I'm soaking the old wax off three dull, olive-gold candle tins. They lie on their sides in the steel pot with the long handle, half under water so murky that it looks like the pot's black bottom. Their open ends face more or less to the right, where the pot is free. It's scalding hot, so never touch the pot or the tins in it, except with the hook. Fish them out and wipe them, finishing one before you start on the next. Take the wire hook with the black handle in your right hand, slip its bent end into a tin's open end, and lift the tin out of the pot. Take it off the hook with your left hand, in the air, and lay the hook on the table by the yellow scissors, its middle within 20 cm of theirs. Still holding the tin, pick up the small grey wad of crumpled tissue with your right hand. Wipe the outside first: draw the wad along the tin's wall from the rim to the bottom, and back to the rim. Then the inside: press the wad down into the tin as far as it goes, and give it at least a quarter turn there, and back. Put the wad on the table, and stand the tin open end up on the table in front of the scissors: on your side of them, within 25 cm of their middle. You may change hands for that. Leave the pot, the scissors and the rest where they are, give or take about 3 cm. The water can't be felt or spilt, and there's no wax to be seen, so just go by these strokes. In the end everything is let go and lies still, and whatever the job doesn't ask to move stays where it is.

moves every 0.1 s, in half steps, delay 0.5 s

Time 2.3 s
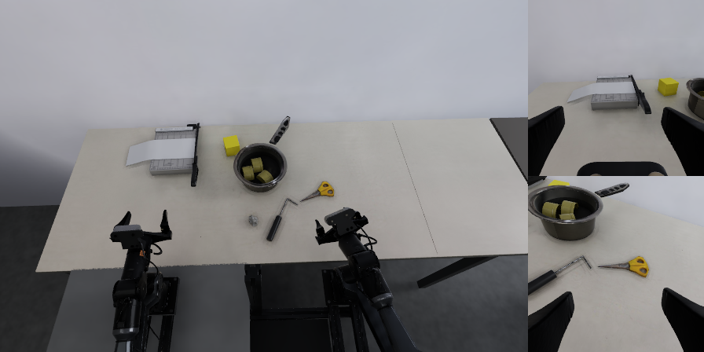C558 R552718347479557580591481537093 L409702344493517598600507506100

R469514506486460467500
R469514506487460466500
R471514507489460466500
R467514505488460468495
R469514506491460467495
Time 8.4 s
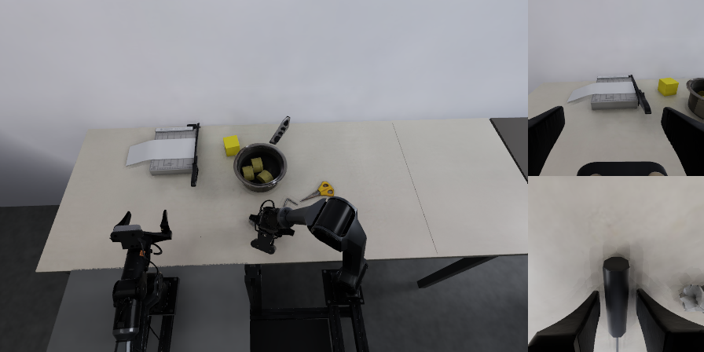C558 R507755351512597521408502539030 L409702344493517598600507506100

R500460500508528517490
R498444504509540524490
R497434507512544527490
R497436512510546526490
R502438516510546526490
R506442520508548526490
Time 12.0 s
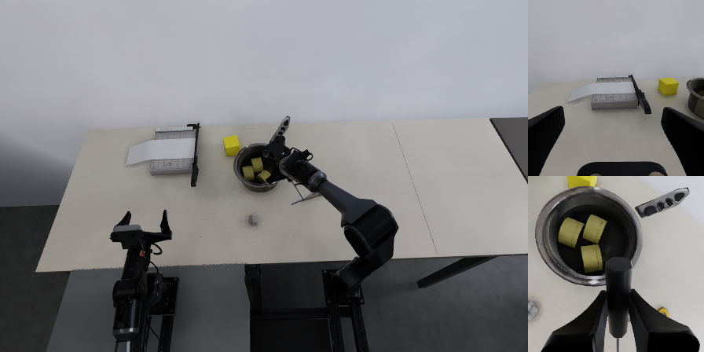C558 R515709389489585551583479552022 L409702344493517598600507506100

R505476518502518514490
R503484508502508505490
R502486505
R502488505
R502486505
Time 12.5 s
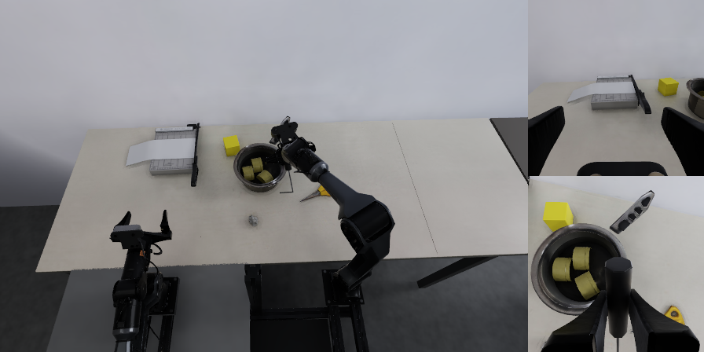C558 R517702397489582557597496525022 L409702344493517598600507506100

R502488505
R503492503
R504494502
R504498502
hold
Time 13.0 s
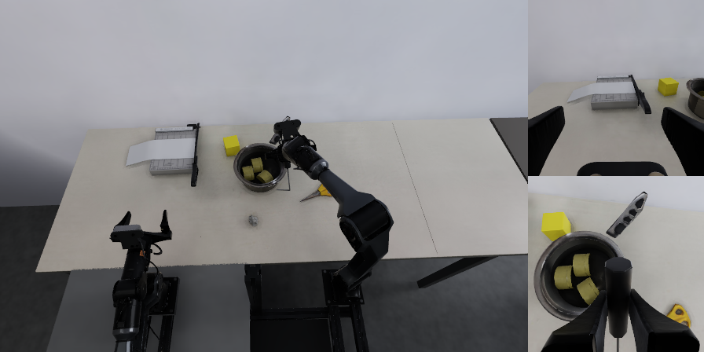C558 R517701399489581557598499520022 L409702344493517598600507506100

hold
hold
hold
R485496518497482501490
R470496537494466504490
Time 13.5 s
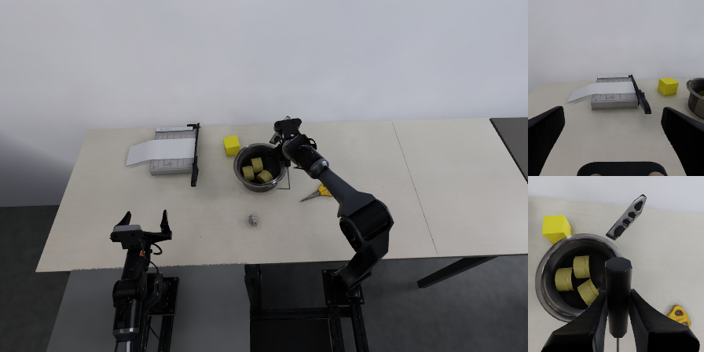C558 R517700399489581558598500519022 L409702344493517598600507506100

R460496550495452506490
R452502548496448509490
R453504547502446510490
R451502546507448510490
R453498547513448510490
R452494548516450514490
R452494548520452514490
R454494549524454515490
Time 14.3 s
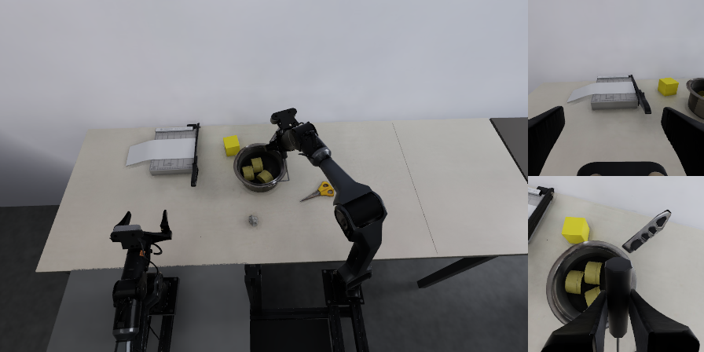C558 R513699408473581552591503541022 L409702344493517598600507506100

R452508548524456515490
R453522551524460515490
R466548537517474512490
R479568521510488507490
R489580510505498504490
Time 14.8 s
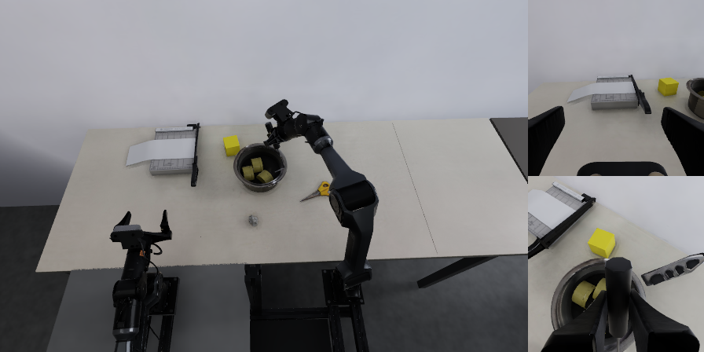C558 R505699418451575545571505570022 L409702344493517598600507506100

R495564506
R494554504
R493546501
R479530478
R463518455
